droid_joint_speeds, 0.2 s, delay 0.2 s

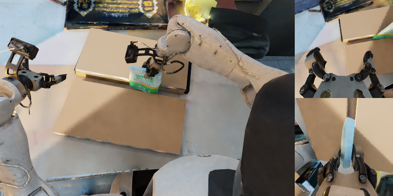R joints 15 -94 -13 -47 19 -29 73, 484 97 187, -7 33 -94, 97 -19 -13, 27. L joints 77 -49 -124 -107 24 -29 -80, 457 454 268, 77 -28 -58, -36 -93 -3, 120. Camera 100 194 868, 37 -13 -92, -6 -99 11

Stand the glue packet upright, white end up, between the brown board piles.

[0.00, 0.00, -0.01, 0.00, 0.01, 0.01, -0.02, 0.46, 0.00, 0.00, 0.00, 0.00, 0.00, 0.00, 0.00, 0.00]
